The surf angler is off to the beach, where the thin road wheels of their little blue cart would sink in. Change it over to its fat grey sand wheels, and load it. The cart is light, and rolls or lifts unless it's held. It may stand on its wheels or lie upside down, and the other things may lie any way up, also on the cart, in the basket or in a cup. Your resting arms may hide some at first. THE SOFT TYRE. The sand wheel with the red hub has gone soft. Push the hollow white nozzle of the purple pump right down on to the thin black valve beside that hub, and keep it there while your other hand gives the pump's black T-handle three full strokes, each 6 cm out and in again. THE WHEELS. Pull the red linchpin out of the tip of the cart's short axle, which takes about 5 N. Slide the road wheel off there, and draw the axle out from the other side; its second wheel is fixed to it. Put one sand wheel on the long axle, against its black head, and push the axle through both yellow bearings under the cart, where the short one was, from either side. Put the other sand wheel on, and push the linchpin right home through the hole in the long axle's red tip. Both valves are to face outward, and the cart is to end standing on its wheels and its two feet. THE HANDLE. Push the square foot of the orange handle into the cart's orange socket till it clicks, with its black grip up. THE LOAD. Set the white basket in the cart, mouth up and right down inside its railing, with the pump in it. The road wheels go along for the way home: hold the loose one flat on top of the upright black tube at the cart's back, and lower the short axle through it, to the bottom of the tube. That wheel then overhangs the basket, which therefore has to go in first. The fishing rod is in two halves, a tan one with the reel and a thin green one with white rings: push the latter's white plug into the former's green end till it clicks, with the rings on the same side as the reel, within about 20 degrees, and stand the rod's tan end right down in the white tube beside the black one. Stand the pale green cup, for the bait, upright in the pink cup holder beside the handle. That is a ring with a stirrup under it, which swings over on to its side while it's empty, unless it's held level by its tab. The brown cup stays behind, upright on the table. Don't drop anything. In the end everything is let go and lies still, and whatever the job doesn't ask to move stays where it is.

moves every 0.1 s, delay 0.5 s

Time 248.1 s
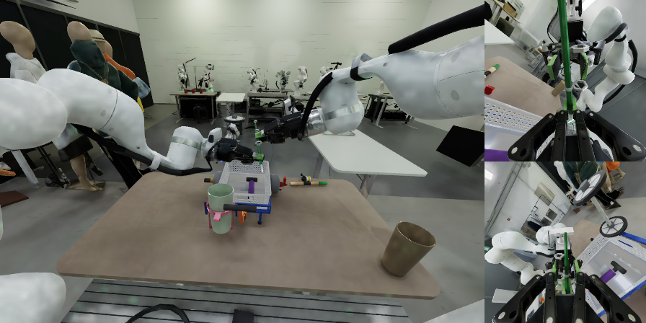C528 R516565414407535514536571560033e595513290 L522577396595499467478425438012e400525329

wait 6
R508497499
R515495498
R522492496
R523492495
R524495496496501499515
R526497497493502498515
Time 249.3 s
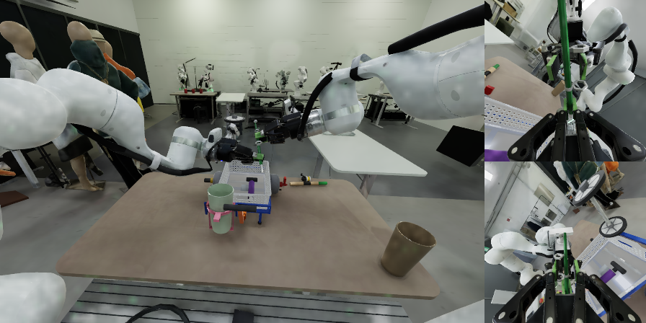C528 R516565414407534515536571560033e595512289 L522577396595499467478425438012e400525329

R533507504488505495513
R540516510483507493500
R545527517481510492500
R546531521480512491500
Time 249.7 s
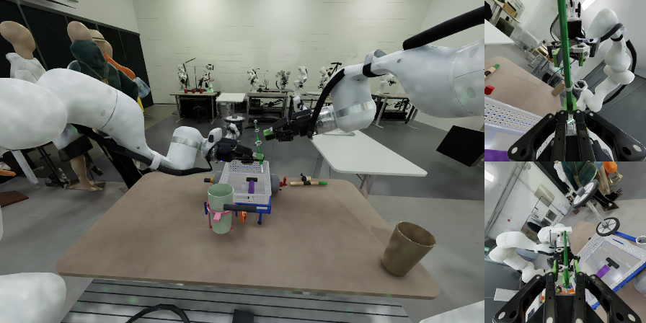C528 R525562413407534516537572559034e597512287 L522577396595499467478425438012e400525329

R545534523481515490500
R542532523481517490500
R540533523481520490500
R540534524481522489500
